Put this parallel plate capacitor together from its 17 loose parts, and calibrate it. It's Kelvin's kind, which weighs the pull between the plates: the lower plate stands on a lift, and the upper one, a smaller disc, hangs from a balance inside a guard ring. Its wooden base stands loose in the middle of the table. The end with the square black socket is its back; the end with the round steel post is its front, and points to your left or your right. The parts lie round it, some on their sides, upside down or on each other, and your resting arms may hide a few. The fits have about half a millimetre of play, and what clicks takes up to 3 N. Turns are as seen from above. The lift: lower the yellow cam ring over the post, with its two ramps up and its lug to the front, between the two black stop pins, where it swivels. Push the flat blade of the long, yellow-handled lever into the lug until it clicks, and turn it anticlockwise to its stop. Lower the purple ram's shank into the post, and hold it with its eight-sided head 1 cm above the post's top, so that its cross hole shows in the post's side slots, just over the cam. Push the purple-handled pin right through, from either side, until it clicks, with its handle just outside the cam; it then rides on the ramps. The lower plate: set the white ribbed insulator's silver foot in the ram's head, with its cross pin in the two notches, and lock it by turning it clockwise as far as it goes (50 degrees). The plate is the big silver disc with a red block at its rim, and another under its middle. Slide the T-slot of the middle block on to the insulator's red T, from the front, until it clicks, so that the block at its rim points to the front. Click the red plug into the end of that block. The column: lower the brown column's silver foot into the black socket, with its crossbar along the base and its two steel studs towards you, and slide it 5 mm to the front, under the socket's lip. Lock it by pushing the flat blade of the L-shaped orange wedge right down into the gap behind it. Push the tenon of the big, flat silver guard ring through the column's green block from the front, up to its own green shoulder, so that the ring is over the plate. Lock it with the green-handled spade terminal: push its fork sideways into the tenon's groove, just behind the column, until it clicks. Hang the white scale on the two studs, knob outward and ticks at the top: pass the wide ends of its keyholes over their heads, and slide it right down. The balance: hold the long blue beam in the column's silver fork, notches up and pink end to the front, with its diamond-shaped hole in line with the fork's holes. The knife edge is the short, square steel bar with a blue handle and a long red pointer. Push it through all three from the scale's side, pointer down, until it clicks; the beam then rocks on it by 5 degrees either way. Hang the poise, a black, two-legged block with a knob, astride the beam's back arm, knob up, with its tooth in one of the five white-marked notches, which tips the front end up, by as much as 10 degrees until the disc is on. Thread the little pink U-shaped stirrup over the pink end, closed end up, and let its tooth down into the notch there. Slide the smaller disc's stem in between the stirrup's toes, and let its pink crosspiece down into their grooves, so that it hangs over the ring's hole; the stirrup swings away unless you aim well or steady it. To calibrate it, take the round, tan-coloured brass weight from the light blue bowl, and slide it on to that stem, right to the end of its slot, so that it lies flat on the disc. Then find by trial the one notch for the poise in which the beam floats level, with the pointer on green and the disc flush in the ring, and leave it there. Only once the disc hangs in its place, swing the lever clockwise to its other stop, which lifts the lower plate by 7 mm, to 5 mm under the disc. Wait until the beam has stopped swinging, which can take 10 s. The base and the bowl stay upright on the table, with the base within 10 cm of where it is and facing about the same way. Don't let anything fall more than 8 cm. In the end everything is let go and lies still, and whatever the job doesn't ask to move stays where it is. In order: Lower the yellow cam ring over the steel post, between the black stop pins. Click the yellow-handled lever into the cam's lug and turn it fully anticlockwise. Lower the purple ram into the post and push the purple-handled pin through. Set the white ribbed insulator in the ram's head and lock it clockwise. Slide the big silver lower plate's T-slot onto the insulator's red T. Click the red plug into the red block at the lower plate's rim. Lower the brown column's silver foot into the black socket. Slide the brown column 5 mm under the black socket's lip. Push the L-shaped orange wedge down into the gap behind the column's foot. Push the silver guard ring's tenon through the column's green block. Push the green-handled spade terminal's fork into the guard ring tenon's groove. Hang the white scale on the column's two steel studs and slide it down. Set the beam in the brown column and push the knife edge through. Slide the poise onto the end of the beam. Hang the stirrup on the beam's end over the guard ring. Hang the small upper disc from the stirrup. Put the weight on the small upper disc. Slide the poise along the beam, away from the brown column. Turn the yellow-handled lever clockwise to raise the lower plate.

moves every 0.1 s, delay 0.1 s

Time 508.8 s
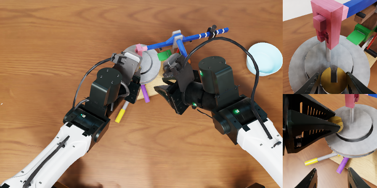C570 R509670321431558544564519574031 L494674337543547577587500451028

L498499503
L499499502
hold
hold
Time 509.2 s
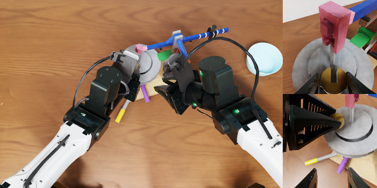C570 R509670321431558544564519574031 L494674338542547578588500453028

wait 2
L501501502
L501501504499500501490
L501502504
L501501503
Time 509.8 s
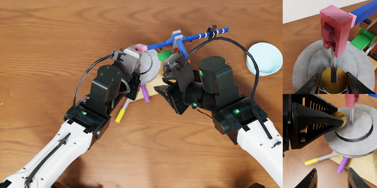C570 R509670321431558544564519574031 L494673339542546578588500453028

L500503501
L500503500
L500503499
L500503498
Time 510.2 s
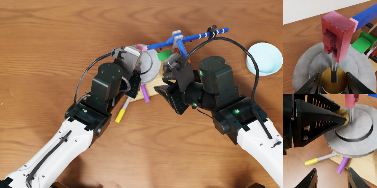C570 R509670321431558544564519574031 L494674340542547578588500453028

L500503498
L500504498
L500503499
L500502499
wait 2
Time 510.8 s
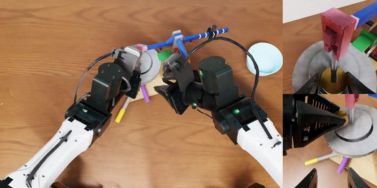C570 R509670321431558544564519574031 L494674339541547578588500453028

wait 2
L501501500500501501490
L501502500500502502490
L501502501
L502501501
L502500502
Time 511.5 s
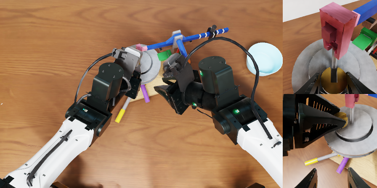C570 R509670321431558544564519574031 L494675339541548577588501453028

L501500502
L501499502
L501499501
L501498502
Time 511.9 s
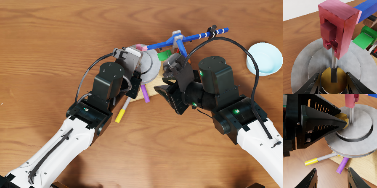C570 R509670321431558544564519574031 L494676340541549577588501452028

L501498502
L501497502
L501497503
L501497503
L502499502
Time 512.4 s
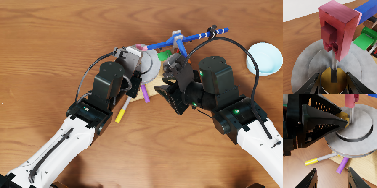C570 R509670321431558544564519574031 L494675340541548577588502452028

L502500501
L502500501
L502499502
L503500503
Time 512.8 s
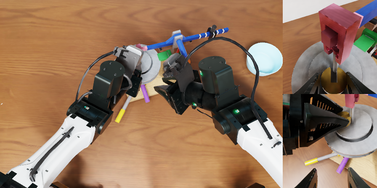C570 R509670321431558544564519574031 L495675341541548577588502452028

L502500502
hold
hold
hold
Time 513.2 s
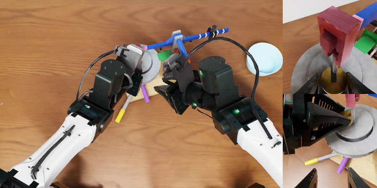C570 R509670321431558544564519574031 L495675342541548577588502452028

L502500502
L502501504500499499490
L503501505
L503501505
L504499505
L504499505
